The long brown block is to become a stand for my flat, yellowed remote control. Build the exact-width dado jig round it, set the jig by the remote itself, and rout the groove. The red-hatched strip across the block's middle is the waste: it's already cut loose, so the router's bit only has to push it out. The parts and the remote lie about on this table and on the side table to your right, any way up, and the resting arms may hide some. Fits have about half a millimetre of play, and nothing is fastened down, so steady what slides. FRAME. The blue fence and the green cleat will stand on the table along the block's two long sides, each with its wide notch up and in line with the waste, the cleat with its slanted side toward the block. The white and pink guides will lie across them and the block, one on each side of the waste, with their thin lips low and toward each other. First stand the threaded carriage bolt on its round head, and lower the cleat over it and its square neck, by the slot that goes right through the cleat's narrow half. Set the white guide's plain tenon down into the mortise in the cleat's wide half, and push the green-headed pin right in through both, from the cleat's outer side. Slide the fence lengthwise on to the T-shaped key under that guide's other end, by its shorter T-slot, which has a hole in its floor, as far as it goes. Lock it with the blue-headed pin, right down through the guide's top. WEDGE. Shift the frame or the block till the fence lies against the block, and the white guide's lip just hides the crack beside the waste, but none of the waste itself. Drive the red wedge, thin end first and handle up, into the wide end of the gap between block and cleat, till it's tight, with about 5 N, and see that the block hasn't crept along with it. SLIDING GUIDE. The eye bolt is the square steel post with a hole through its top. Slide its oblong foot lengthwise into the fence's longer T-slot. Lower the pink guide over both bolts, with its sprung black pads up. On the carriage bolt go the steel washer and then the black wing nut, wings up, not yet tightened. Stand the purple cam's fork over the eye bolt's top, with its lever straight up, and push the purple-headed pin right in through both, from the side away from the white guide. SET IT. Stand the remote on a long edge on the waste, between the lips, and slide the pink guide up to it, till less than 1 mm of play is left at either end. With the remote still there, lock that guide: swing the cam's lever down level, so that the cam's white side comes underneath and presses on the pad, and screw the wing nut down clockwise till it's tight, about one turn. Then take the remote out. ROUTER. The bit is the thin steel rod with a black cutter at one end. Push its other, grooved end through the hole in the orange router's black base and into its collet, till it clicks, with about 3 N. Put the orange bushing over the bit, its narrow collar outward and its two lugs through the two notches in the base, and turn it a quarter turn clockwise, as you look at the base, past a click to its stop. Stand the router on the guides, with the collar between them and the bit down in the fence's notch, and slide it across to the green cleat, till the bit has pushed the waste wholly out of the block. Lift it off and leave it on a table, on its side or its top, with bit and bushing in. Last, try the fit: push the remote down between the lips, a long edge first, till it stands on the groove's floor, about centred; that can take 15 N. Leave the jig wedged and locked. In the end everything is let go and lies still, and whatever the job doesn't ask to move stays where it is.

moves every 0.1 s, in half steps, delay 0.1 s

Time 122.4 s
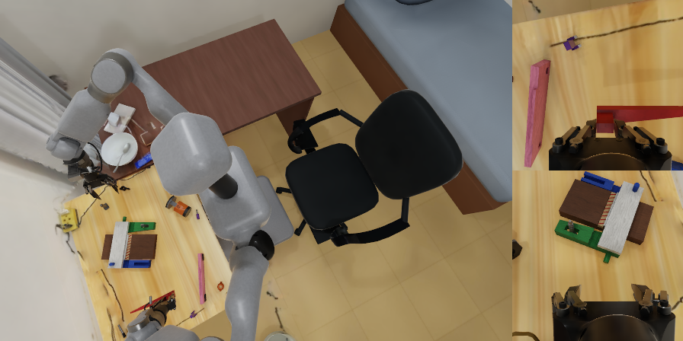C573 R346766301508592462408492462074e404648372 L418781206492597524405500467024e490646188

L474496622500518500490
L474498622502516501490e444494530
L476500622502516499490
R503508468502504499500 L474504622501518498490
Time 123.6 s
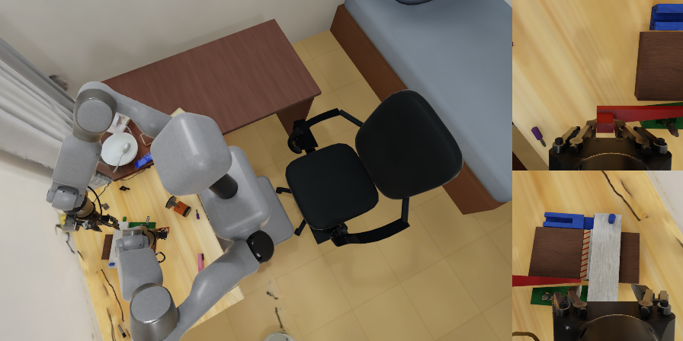C573 R350777260502596473400500494074e394649340 L403788269499597525400500498024e452652205

R500556454502510499500 L497506503e495532465
R496534484 L496500499e501530461
R500510492 L498498506
R497498497
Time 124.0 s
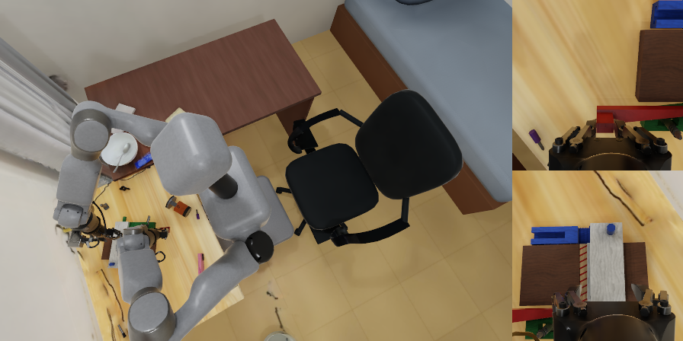C573 R350784254501596474400501499074e390654331 L403789269500597525400500498024e451655202

hold
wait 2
R498518493
R499538489
R501542488
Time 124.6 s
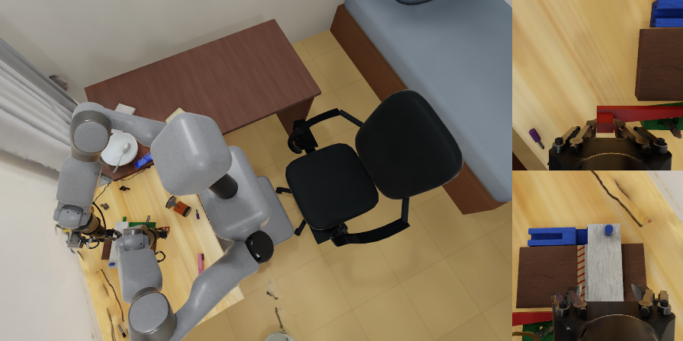C573 R350786253501597474400501499074e390655330 L403789269500597525400500498024e451656202

R501536488
R498522491
R499514496
R497504495
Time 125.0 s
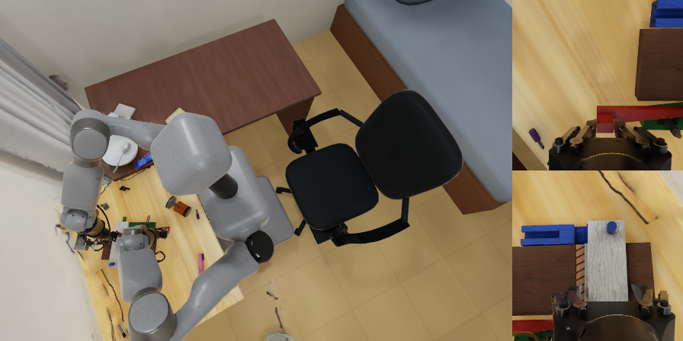C573 R350793252501597474400501499074e387659327 L403789269500597525400500498024e451656202

hold
hold
hold
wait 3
R500500500502500501460
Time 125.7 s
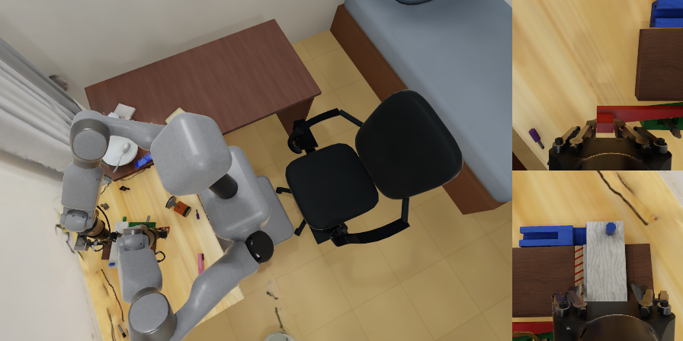C573 R350793252501597474400501499074e387659327 L403789269500597525400500498024e451656202

R500500500502500501460
R499500502500500500460
R499500502500500500460
R499500502500500500460
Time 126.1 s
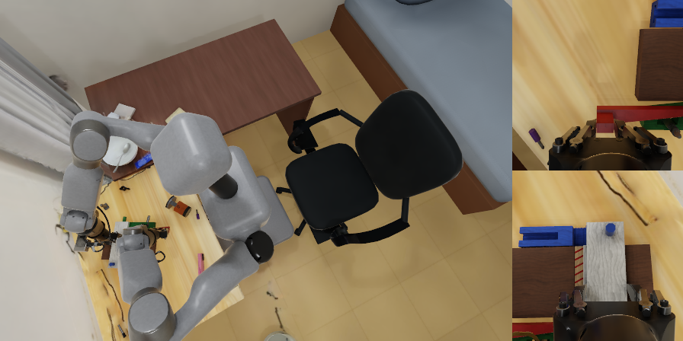C573 R350793251501597474400501499059e387659326 L403789269500597525400500498024e451656202

R499500502500500500460
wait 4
R500500494
R499500487500498500490
R501500490
R502500494
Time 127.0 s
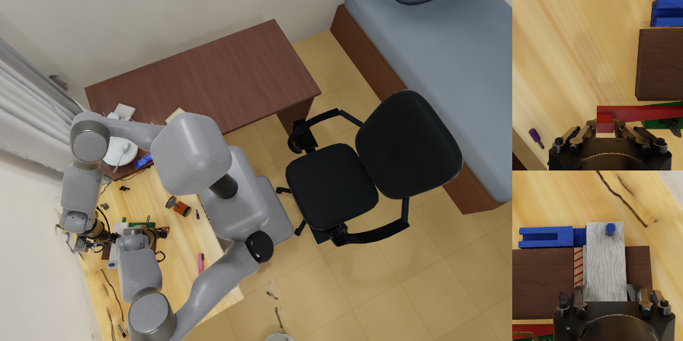C573 R350793250501597474400500498059e387659326 L403789269500597525400500498024e451656202

R502500499
R501500502
R502500507
R502500509
R502502507
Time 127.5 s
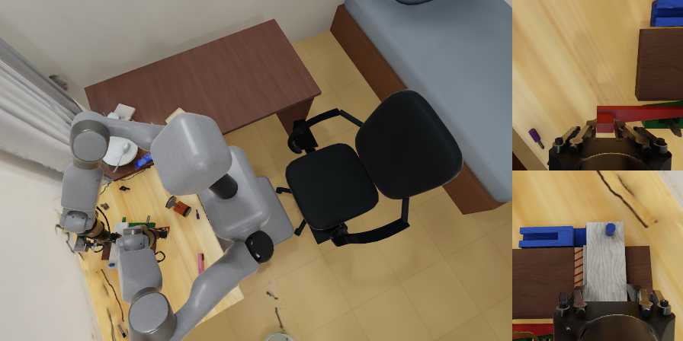C573 R350793251501597474400501498059e387659326 L403789269500597525400500498024e451656202

R501502504
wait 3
R499500496
R499500487
R499500487
R500500492
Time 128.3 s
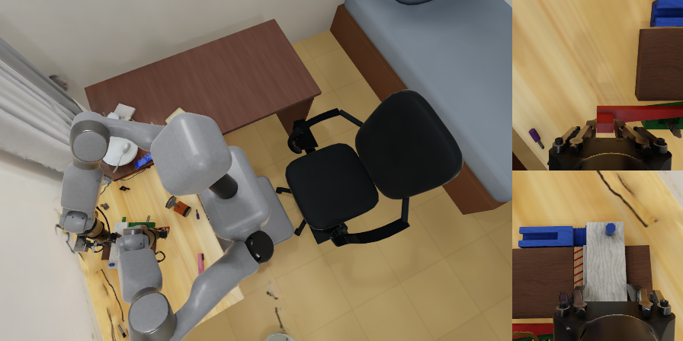C573 R350793251501597474400500498059e387659326 L403789269500597525400500498024e451656202

R502500499
R502500501
R501500504
R500500506
R500500506
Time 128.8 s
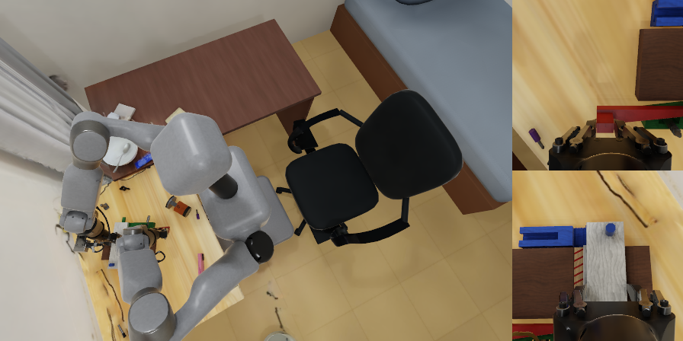C573 R350793251501597474400501498059e387659327 L403789269500597525400500498024e451656202

Re495504509
Re496504507
hold
hold
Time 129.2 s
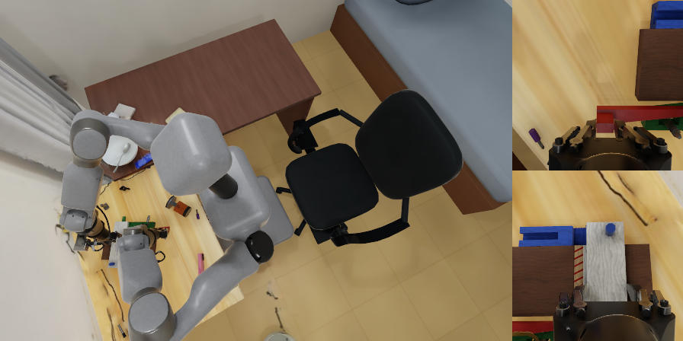C573 R350793251501596474400501498059e386660328 L403789269500597525400500498024e451656202

hold
R502500492
R502500486
R502500486
R503500490
